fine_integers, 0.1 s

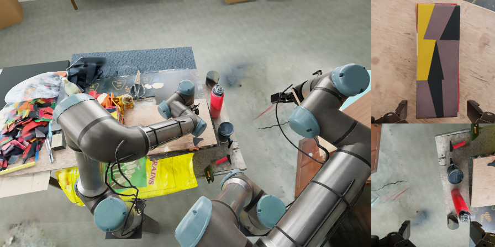R 371 -366 424, 46 0 -89, 1 100 1, 88. L 494 12 62, 0 0 -100, 46 -89 -1, 87. Camera -83 24 1046, 50 -1 -86, -2 -100 0
37128,-36574,42389,233,26640,121,8752,49393,1243,6152,-30495,-7367,56,8698

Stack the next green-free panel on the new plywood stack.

37127,-36574,42391,233,26640,120,8757,49393,1243,6131,-30500,-7355,50,5660
